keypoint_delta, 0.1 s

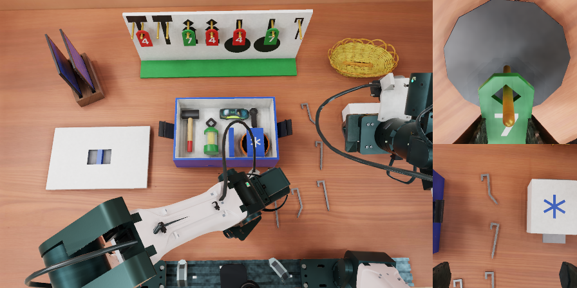R 283 579 226, -2 87 50, 100 0 4, 81. L 25 759 68, -2 100 -6, 75 -3 -66, 29. Camera 795, -1 95 32, 100 1 0

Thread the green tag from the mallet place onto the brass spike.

R500500500504500500495500500 L508503504477500517520499480
